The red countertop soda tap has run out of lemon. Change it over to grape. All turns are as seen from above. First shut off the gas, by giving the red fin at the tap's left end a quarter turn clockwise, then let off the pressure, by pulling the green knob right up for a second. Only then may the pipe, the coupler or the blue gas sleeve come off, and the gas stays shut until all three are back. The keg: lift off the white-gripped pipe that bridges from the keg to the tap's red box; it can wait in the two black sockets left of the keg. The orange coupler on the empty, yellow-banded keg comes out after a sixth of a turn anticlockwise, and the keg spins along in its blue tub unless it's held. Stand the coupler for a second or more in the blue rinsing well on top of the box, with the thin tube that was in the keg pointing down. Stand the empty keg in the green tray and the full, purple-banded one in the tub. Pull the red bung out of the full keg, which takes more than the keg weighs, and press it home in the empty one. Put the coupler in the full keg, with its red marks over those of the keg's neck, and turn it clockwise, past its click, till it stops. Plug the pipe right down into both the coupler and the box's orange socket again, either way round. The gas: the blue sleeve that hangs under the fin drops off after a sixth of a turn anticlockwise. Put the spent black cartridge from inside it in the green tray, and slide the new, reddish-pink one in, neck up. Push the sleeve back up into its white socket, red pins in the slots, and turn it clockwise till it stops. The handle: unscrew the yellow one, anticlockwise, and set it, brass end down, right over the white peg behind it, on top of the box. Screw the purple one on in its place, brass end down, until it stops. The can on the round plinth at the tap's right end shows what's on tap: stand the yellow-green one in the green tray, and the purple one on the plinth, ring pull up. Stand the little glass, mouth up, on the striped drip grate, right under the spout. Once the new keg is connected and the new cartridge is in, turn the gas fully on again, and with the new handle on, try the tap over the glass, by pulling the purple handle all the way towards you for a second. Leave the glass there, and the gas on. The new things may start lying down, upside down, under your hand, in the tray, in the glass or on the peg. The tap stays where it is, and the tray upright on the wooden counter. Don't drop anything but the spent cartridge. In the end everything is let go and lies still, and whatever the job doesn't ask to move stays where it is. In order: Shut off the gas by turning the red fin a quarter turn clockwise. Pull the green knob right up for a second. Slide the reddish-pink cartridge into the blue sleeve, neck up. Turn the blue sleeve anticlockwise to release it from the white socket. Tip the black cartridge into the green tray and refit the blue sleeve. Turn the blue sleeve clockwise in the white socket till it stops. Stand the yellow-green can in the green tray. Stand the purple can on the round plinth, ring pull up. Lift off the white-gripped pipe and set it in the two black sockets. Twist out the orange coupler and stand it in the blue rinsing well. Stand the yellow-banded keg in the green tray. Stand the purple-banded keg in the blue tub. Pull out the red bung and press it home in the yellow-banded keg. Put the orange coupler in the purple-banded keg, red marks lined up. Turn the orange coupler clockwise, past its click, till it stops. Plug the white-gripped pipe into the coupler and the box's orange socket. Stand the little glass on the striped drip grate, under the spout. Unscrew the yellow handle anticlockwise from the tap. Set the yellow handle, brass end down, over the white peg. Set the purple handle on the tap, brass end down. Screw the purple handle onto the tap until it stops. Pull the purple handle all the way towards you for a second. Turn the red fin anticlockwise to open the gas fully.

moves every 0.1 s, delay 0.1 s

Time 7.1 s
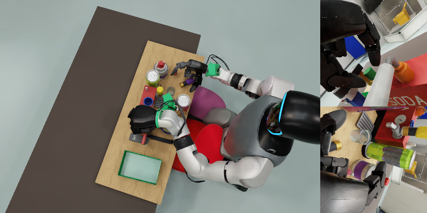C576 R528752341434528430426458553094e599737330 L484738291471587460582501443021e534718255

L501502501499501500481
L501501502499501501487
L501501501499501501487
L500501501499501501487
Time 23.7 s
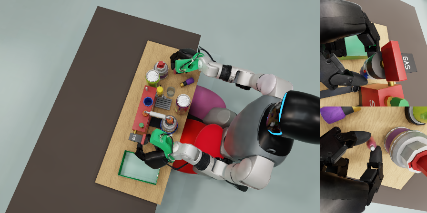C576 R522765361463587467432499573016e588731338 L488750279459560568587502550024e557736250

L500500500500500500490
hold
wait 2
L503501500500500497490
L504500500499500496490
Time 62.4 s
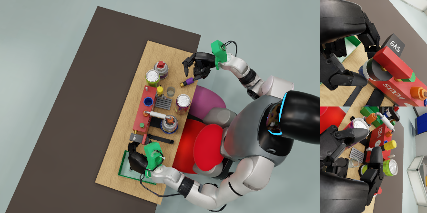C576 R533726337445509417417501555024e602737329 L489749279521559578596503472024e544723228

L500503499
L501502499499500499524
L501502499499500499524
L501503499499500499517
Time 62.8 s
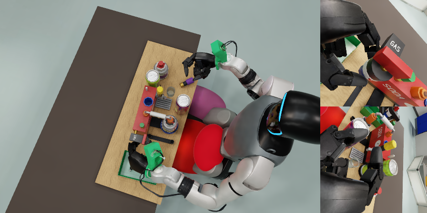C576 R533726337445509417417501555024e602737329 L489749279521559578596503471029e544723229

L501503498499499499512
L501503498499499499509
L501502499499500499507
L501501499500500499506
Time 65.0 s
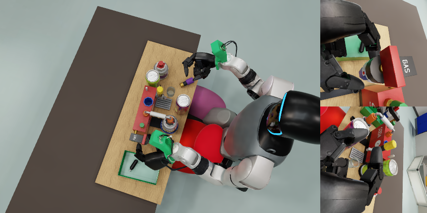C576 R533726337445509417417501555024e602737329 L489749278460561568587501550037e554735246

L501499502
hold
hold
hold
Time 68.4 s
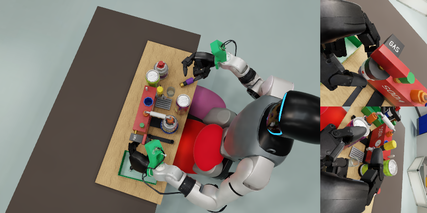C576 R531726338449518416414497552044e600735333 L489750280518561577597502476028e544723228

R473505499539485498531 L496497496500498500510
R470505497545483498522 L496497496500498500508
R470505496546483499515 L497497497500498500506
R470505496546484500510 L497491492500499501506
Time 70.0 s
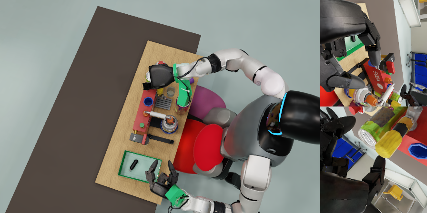C576 R501734336476588542414501449070e570709348 L506728258505510599600501495034e570724213

R495491504501501503500
R494490503501501504500
R494490503501502504500
R496492503500502503500
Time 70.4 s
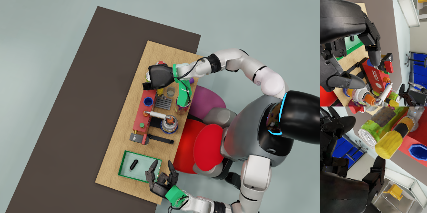C576 R501733337475587543414500449070e570709348 L506727258505509599600501495034e570724213

R497494503
R498496502
R499498501
hold
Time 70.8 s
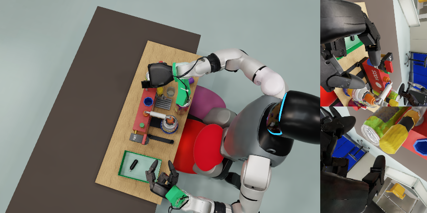C576 R500732337474587543413499450070e569709348 L506727258505509599600500495034e570724213

hold
R498508504
R495516508
R496515507
R497518507
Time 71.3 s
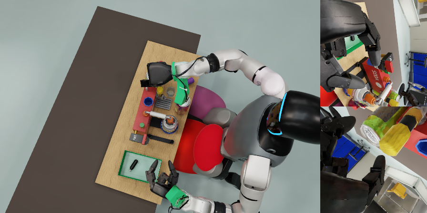C576 R498734339474586543413498451070e569709348 L506727258505509599600500495034e570724213

R497518507
R497519508
R499513505
R500512503
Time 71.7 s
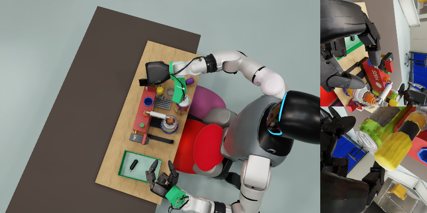C576 R497738342473586543413498451070e568710347 L506727258505509599600500495034e570724213

R500512502
R500512503
R500512504
R500512503
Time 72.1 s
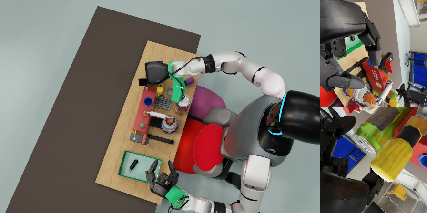C576 R496741343473586543413498451070e568711346 L506727258505509599600500495034e570724213

R500512502
R500510501
R501507500
R502505500
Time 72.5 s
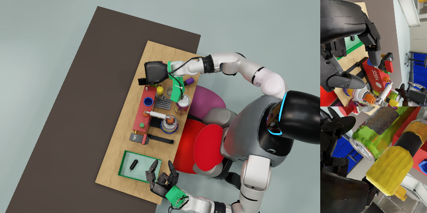C576 R496743344474587543413498451070e568711345 L506727258505509599600500495034e570724213

R502504499
R502504499
R502504499
R501503499
R501502500
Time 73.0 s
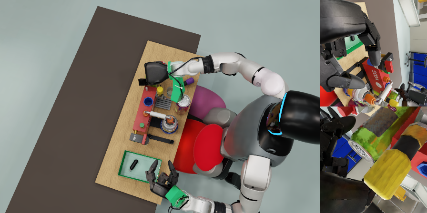C576 R496744344474587543413499450070e568711345 L506727258505509599600500495034e570724213

hold
hold
hold
R500500500500500499460 L502494509498505501540
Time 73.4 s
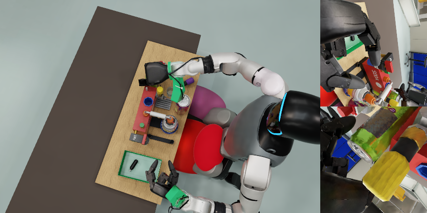C576 R496744344474587543414499450067e568711345 L506727258506509599600500494038e568723213

R500501501500500499460 L505487519497510502540
R500501501500500499460 L503477533497517503532
R499499500500500499460 L501472541497521504521
R499500500500500499460 L495470546497522503514
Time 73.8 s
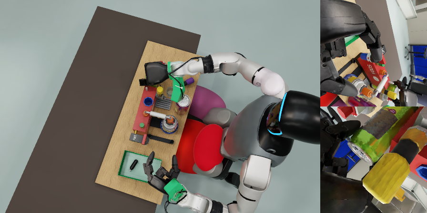C576 R496744344475587543414500450055e568711345 L506717270524514596596508474065e558720215

R500500500500500499460 L492473546497522502510
R501487501500499500490 L487477546497521500508
R503474501501498500490 L484481546495521499507
R508457501502494501490 L484485548493521499506
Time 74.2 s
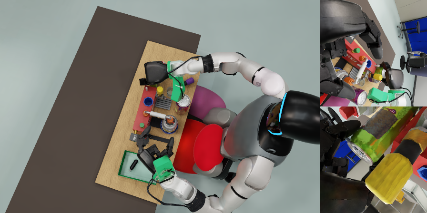C576 R499741346479587544414505449055e569708348 L502704287550517585585512448069e540713225

R509441500502490503490 L485489549490522499505
R513433496503485502490 L493498541488521497505
R516431492503483501490 L499505531486519497505
R517433484502479502490 L500508516490511498505
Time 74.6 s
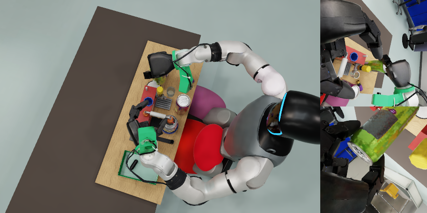C576 R503723347474585546421508440055e572700352 L501702300569523569570504429070e529706236

R517435477502477502490 L499505507495505500505
R516439467501473502490 L499502502498501501505
R515443461500471502490 L500498503500501501505
R510454451497469502490 L500497503500501501505
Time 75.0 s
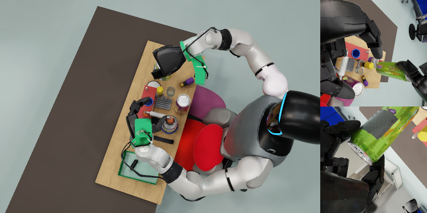C576 R509700335459583537446511416055e570689353 L501704302572525565567500426070e528704239

R507464447495468501490 L500497502500501501505
R502485442492468499490 L500498502
R500500443491469498490 L500498501
R498513454490476497490
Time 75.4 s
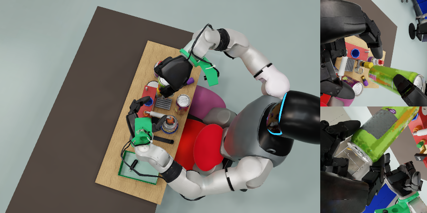C576 R509696317451586516479506403055e565686348 L501703302572526564567500425070e527704239

R498516466491482498490
R497509484494491500490
R498502494497497501490
R499496499
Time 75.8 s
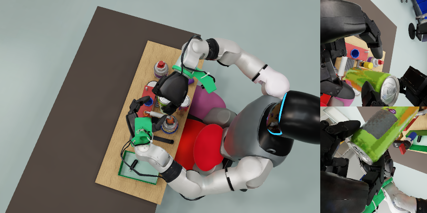C576 R509702309452587504494501400056e560688344 L501703302572526564566500425070e527704240

R499495498497500501490
R499495498497500501490
R499495498497500501490
R500495498497500501490
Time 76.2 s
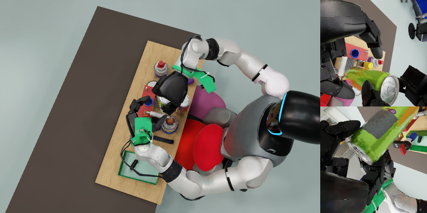C576 R508701309451587504494501400056e560688344 L501703302572526564566500425070e527704240

R500496498
R500497498
hold
hold
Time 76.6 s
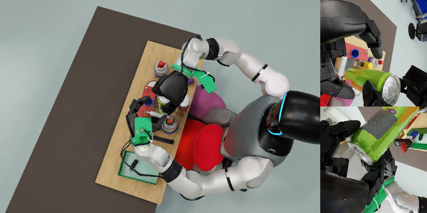C576 R508701309451587502494499400056e560688344 L501703302572526564566500425070e527704240

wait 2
L506502506
L513504511
L517504514499500499500
L516503513
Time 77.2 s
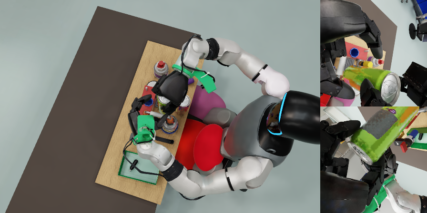C576 R508701309451587502494499400056e560688344 L504704305572528564567500425070e528705240

L513502511
L509502506
L507501505
L507501505
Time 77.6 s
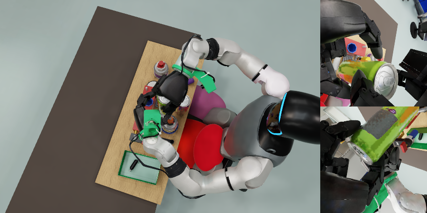C576 R508701309451587502494499400056e560688344 L507705308572528564567499425070e528706241

L508501505
L508501505
L508501506
L507501505
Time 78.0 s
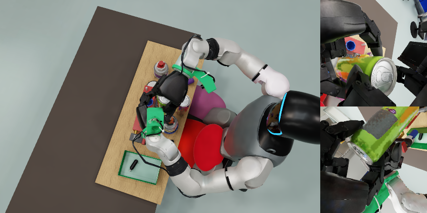C576 R508701309451587502494499400056e560688344 L510706310572528564567499425070e528707241

L505500503
L502500501
hold
hold
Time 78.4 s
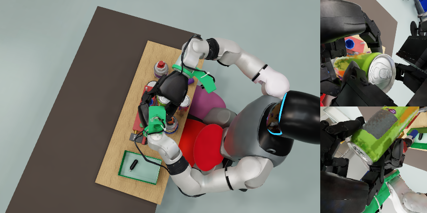C576 R508701309451587502494499400056e560688344 L510706310572528564567499425070e528708241

L501500500501500498460
L501499500500500499460
L501500500500500499460
L500500500500500500460
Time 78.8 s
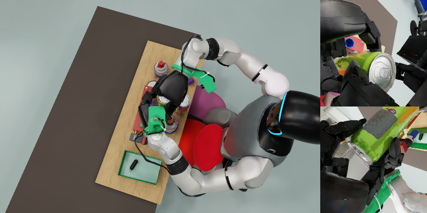C576 R508701309451587502493499400056e560688344 L510706310572527564566498425056e529708241

L500499500500500500460
L500499500500500500460
hold
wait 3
R500500500500500500523
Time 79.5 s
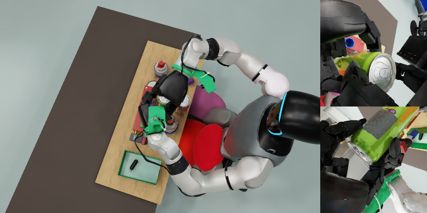C576 R508701309451587502494499400056e560688344 L510706310572526564566498425056e529708241

R500500500500500500523
R500500500500500500519
R500502502502500499512
R500503502502500499509
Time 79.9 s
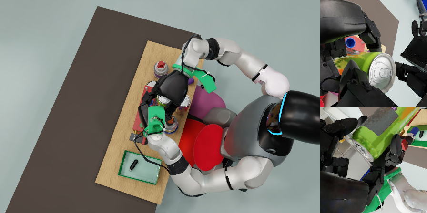C576 R508700308450587500494497400066e560688344 L510706310572527564567497426056e529708241

R500503502502500499507
R500503502501500499506
R500502502501501499506
R500501501500500500505
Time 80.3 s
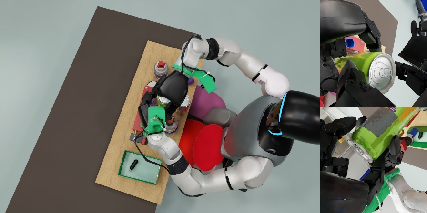C576 R508700308451587501494498400068e560688344 L510706310572527564567498426056e529708241

R500501501500500500505
R500500501500500500505
R500500501500500500505
R500500501500500500505
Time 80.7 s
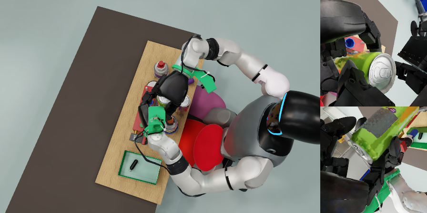C576 R508700308451587501495499400068e561687344 L510706310572527564567498426056e529708241

R506491500
R511481499
R516472497
R518468496497500500500
R524474502485508491500 L500499485502495498490
